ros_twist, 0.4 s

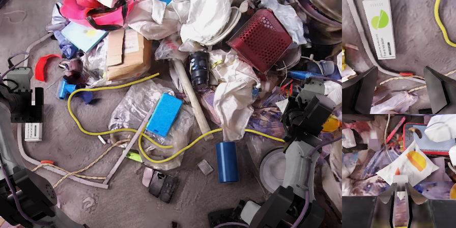R 296 -446 91, 69 -32 -65, -42 -91 0, 12. L 402 350 127, 27 -6 -96, -19 -98 1, 74. Camera 60 -18 1040, 29 -5 -96, -18 -98 0

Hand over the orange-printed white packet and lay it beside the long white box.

right_twist: {linear: {x: -0.015, y: 0.006, z: 0.088}, angular: {x: 0.01, y: 0.01, z: 0.00}}
right_gripper: {position: 0.000}
left_twist: {linear: {x: 0.000, y: 0.000, z: 0.000}, angular: {x: 0.00, y: 0.00, z: 0.00}}
left_gripper: {position: 0.074}
